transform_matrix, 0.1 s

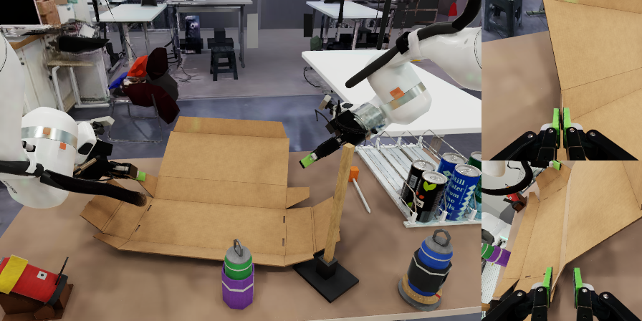R 601 -180 95, -24 86 -45, 78 -11 -61, 30. L 610 258 69, 48 -64 -60, -55 -75 36, 4. Camera -149 53 564, 85 -7 -52, -8 -100 0
right matrix: 0.575 0.784 -0.235 0.601 0.500 -0.108 0.860 -0.180 0.648 -0.611 -0.454 0.095; gripper: 0.030
left matrix: 0.680 -0.554 0.480 0.610 -0.160 -0.751 -0.640 0.258 0.716 0.358 -0.599 0.069; gripper: 0.004

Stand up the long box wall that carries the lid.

right matrix: 0.613 0.759 -0.221 0.588 0.475 -0.129 0.870 -0.170 0.632 -0.638 -0.440 0.083
left matrix: 0.686 -0.554 0.472 0.607 -0.171 -0.753 -0.635 0.260 0.708 0.355 -0.611 0.063; gripper: 0.000
